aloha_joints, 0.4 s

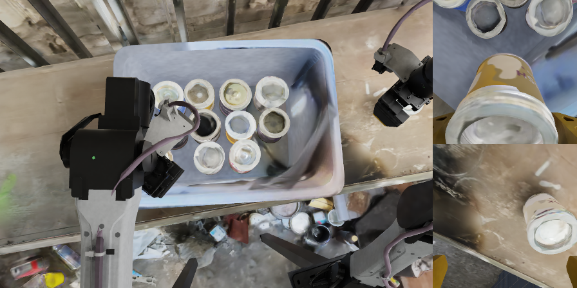R joints -33 119 114 -87 0 -58, 330 -420 164, -1 2 -100, 43 -90 -2, 93. L joints -18 107 118 -93 0 39, 341 98 249, 12 -3 -99, -83 -55 -8, 69. Camera 219 11 885, 18 -5 -98, -29 -96 0
[-0.322, 1.872, 2.053, -1.630, 0.002, 0.679, 0.73, -0.571, 2.070, 1.985, -1.510, -0.003, -1.014, 0.99]

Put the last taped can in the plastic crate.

[-0.349, 1.954, 2.004, -1.607, 0.002, 0.650, 0.67, -0.665, 2.173, 2.058, -1.454, -0.003, -1.105, 1.00]
